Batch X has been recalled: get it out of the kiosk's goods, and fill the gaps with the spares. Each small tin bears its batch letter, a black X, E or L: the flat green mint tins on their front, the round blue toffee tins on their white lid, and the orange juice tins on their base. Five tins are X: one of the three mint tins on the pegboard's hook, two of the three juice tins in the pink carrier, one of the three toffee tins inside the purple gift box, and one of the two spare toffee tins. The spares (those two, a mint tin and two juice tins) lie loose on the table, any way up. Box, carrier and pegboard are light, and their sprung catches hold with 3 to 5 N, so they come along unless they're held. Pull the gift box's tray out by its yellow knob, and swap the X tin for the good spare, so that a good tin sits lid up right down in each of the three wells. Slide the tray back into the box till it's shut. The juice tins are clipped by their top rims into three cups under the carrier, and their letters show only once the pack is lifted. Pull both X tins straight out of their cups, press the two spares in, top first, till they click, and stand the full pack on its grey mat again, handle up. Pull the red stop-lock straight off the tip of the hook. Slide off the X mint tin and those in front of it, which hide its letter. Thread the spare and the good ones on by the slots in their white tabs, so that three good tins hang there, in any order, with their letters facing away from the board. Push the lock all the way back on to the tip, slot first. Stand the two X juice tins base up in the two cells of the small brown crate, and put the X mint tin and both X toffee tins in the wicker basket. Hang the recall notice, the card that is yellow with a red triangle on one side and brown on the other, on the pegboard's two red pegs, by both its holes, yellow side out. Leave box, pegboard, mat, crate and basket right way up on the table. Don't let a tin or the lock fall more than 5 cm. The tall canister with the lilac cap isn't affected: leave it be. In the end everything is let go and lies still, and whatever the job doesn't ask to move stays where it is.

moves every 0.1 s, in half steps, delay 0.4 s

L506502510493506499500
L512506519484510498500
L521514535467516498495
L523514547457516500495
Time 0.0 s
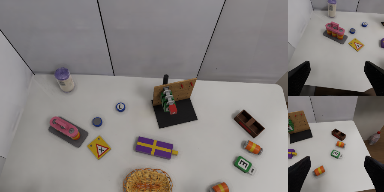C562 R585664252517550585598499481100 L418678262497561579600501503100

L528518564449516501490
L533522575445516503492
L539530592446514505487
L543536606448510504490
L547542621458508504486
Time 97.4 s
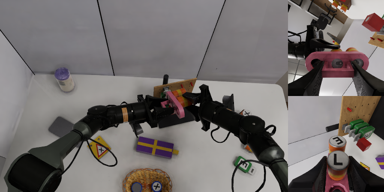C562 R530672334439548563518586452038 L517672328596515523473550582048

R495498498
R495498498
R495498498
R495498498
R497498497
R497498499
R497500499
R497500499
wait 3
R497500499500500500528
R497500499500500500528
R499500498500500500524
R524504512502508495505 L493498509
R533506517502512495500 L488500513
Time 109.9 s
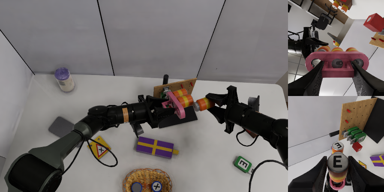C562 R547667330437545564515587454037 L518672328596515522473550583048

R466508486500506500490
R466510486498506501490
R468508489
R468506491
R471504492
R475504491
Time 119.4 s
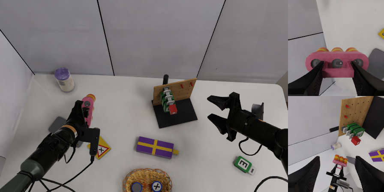C562 R546663323440546565515587453064 L443692330512571570478570432048

L438526497468438474490
L442524495467438472490
L444526495467438472490
L450526494466440470490
L454526493466440470490
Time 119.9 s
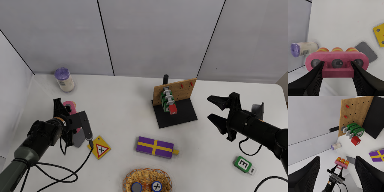C562 R546663323440546565515587453064 L427697329498585552528550418048

L462528492466444469490
L466528490463444467490
L478526489466452470490
L487524488469460472490
L494542490480476482490
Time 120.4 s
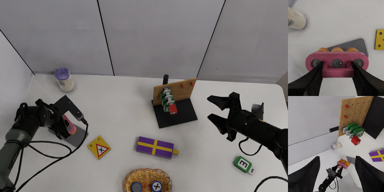C562 R546663323440546565515587453064 L417701329499595532568524431048

L497562493488490492490
L499568492493498499490
L497566493
L500544494497504503490
L503522497498506505490
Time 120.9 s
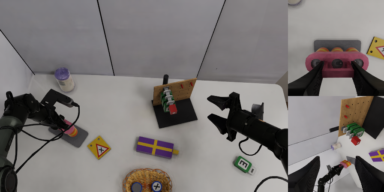C562 R546663323440546565515587453064 L413707329510598516587499452048

L502510495497506503536
L501508493497504503536
L501508493497504503531
L501508493497504503511
L501508491497504503500
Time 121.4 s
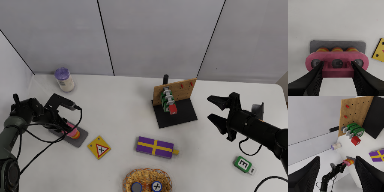C562 R546663323440546565515587453064 L413715329510598516588499453050

L501508491497504503500
L501508491496504502500
L501508491
L501508491
L501506493
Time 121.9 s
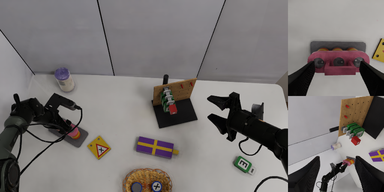C562 R546663323440546565515587453064 L413715330510598516588499452082

L500504496
hold
hold
R489512500505498491500 L500476496
R478522500508494482500 L500448494499498498500
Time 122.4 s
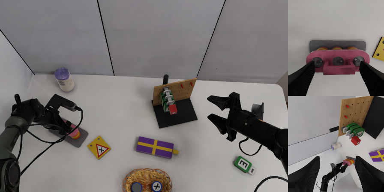C562 R546663323440546565515587453064 L413715329509598515588499452082

R472536501516492465500 L498426494
R470546501522490452500 L495412498
R470550499529488443494 L498422501509494507500
R470548501531486438494 L503436503516494513500
R472550501530484436493 L520448513532498521495
R473550502530484436500 L537456522545502527495
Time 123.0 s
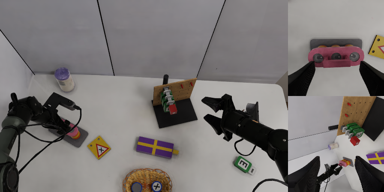C562 R542665323441548565526587459064 L414709328510598515587499450082

R476548503532484435494 L564462535559510523486
R476546505532486435500 L581462545568516518488
R483542505528488441500 L602464554569524504484
R487538505523490450500 L617462558568528492489
R491534506519492458500 L630462560562532477485
